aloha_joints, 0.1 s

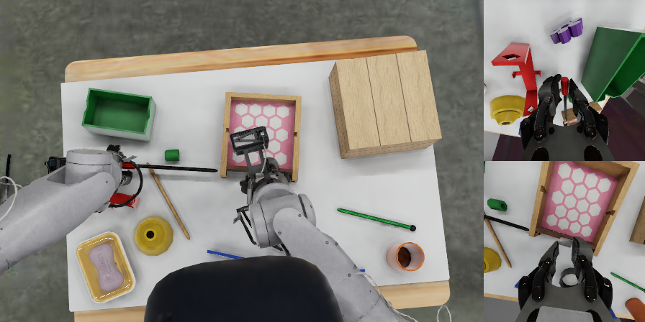R joints -82 -81 54 -100 -86 28 64, 379 -62 76, 49 9 -87, 17 -98 0, 24. L joints 30 -47 1 -85 -108 29 40, 418 229 46, 26 -4 -97, 96 -13 26, 13. Camera 186 -9 1345, 17 -1 -99, -8 -100 0
[0.530, -0.817, 0.022, -1.488, -1.892, 0.513, 0.698, 0.11, -1.431, -1.412, 0.944, -1.739, -1.500, 0.481, 1.125, 0.20]

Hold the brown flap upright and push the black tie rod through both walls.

[0.530, -0.817, 0.022, -1.488, -1.892, 0.513, 0.698, 0.00, -1.431, -1.412, 0.944, -1.739, -1.500, 0.481, 1.126, 0.11]
